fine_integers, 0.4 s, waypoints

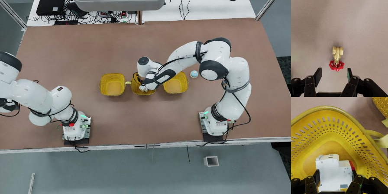R 255 -13 31, -3 -3 -100, -67 -74 4, 67. L 155 777 102, 21 -35 -91, 86 51 0, 60. Camera -303 -4 1197, 37 -1 -93, -3 -100 -1
25472,-1278,3144,29028,-11115,-257,6650,15536,77654,10197,13611,24039,-2881,6024

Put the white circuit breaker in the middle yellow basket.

26404,37,2216,29369,-11086,-13,2629,15520,77608,10213,13572,24064,-2931,5984
